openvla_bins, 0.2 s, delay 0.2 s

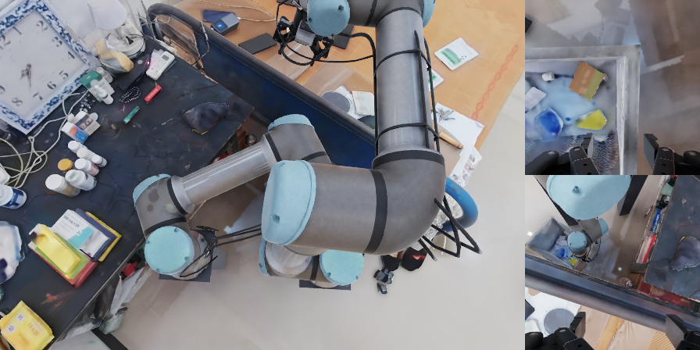R 95 -328 836, -14 33 93, -94 -33 -3, 88. L 191 55 1456, 11 21 97, -57 -79 24, 60. Camera 1698, 1 -30 -95

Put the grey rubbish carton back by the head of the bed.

128 128 128 128 128 128 255 123 122 105 128 128 128 176
